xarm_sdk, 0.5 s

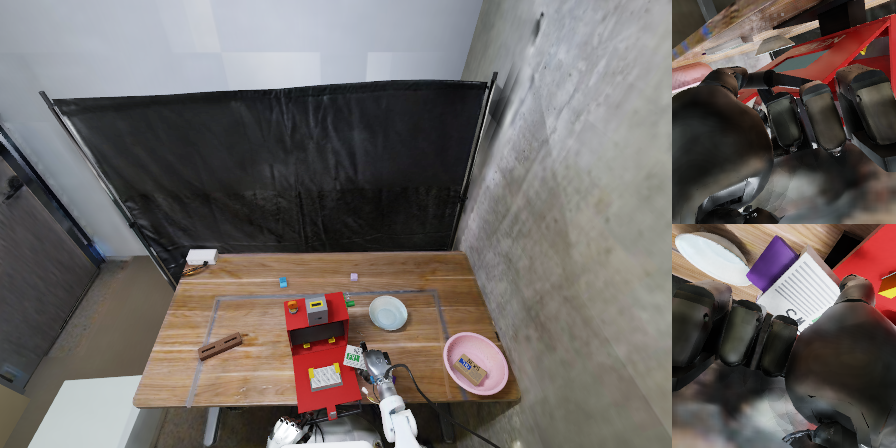R 393 -141 154, 47 31 -83, -88 24 -40, 64, tips -3 -121 247, -4 -201 248, 13 -140 144, 30 -147 140, 45 -146 122. L 223 47 73, 53 -66 -53, 72 3 69, 13, tips -36 147 235, -37 168 234, -17 145 148, 0 151 137, 18 158 128. Camera -85 -9 1340, 71 -4 -71, -5 -100 1
right.set_servo_cartesian([393.0, -140.5, 154.1, -153.9, 22.9, -94.5])
right.set_gripper_position(575)
right.move_thumb(-3.2, -121.3, 247.0)
right.move_index(-4.0, -201.0, 247.8)
right.move_middle(12.8, -139.7, 144.1)
right.move_ring(29.6, -147.0, 139.6)
right.move_little(45.1, -146.1, 122.3)
left.set_servo_cartesian([223.2, 46.7, 72.8, 127.3, 29.7, 59.4])
left.set_gripper_position(114)
left.move_thumb(-36.1, 147.0, 234.7)
left.move_index(-36.9, 168.0, 234.3)
left.move_middle(-16.7, 144.8, 148.4)
left.move_ring(-0.2, 151.2, 137.4)
left.move_little(18.2, 158.0, 127.9)

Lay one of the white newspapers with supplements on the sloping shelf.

right.set_servo_cartesian([435.4, -74.5, 159.9, -143.2, 17.8, -81.6])
right.set_gripper_position(188)
right.move_thumb(-3.4, -120.8, 247.1)
right.move_index(-3.8, -200.4, 247.8)
left.set_servo_cartesian([225.5, 48.5, 72.8, 127.2, 29.5, 59.8])
left.set_gripper_position(0)
left.move_thumb(-36.1, 146.6, 234.9)
left.move_index(-36.9, 168.3, 234.4)
left.move_ring(-0.1, 151.2, 137.5)
left.move_little(18.1, 158.1, 127.8)
